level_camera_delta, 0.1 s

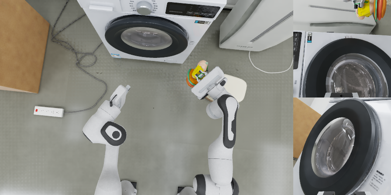R 304 989 241, -68 3 73, 63 -49 60, 18. L -89 825 130, 56 26 78, -15 97 -21, 0. Camera 1452, 0 99 10, 100 0 0

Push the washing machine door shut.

R528522502475506508487 L500500500500500500500
